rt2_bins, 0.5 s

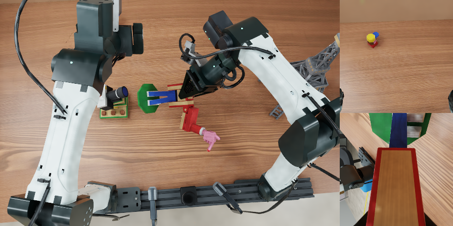R 262 -6 209, -30 67 -68, 27 -62 -73, 31. L 396 159 325, 76 -9 -65, -11 -99 2, 88. Camera -4 50 883, 31 -1 -95, -7 -100 -1

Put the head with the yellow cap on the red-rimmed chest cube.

0 122 131 124 120 112 151 214 130 160 123 129 120 137 18
